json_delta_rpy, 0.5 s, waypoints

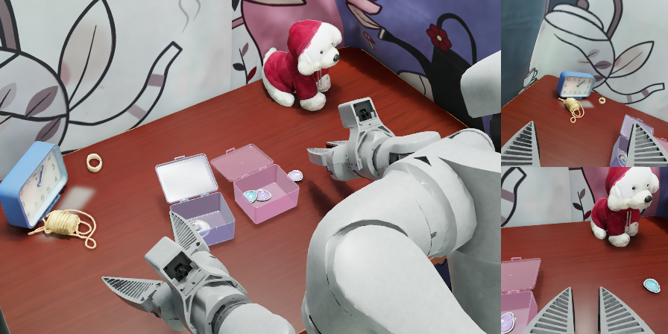R 327 -174 73, 80 -15 -59, -19 -98 0, 32. L 218 257 181, 94 0 -35, 12 -94 33, 119. Base. Camera -455 547 1004, 60 -43 -68, -58 -81 0

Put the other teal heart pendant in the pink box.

{"right": {"position": {"x": -9.2, "y": -125.3, "z": -25.2}, "rotation": {"roll": 0.1, "pitch": 2.0, "yaw": -6.9}, "grip": 0.27}, "left": {"position": {"x": -0.1, "y": 0.0, "z": 0.0}}, "base": {"forward": -0.1, "left": 0.0, "turn_left": 0.0}}
